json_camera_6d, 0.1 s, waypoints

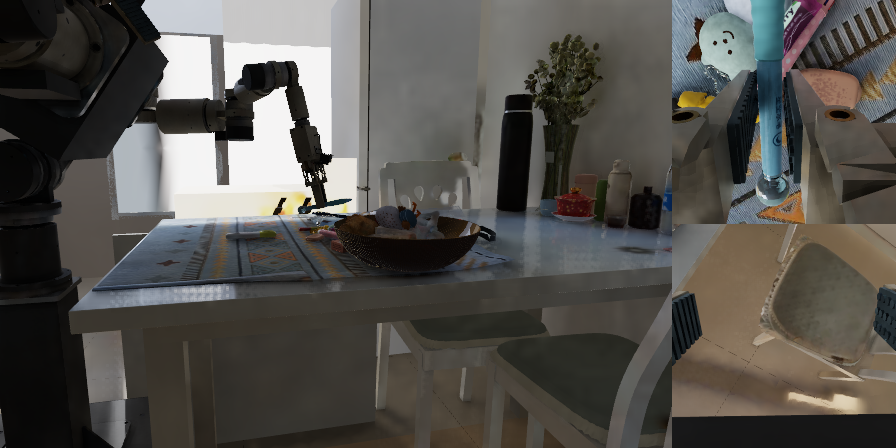R -164 -200 421, 55 79 26, 63 -19 -75, 76. L -35 -55 1050, 24 97 9, -29 16 -94, 13. Camera 214, 0 -99 -17
{"right": {"position": [-0.164, -0.200, 0.421], "rotation": [0.547, -0.578, 0.606, 0.629, -0.194, -0.753], "gripper": 0.076}, "left": {"position": [-0.035, -0.055, 1.050], "rotation": [0.926, -0.196, -0.321, -0.293, 0.161, -0.942], "gripper": 0.013}}

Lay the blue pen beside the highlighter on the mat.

{"right": {"position": [-0.164, -0.200, 0.421], "rotation": [0.547, -0.578, 0.606, 0.629, -0.194, -0.753], "gripper": 0.076}, "left": {"position": [-0.044, -0.052, 1.051], "rotation": [0.926, -0.192, -0.325, -0.296, 0.165, -0.941], "gripper": 0.000}}
